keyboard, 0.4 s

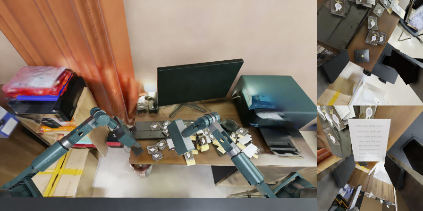R 61 748 348, -39 91 11, 34 26 -90, 51. L -119 748 368, 47 88 0, 49 -26 -83, 74. Base. Camera 876, 0 77 63, 100 -1 0

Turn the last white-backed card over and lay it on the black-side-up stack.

R> a14 r53 s3 i9 q9 j23 x5 L> a2 r42 s3 l27
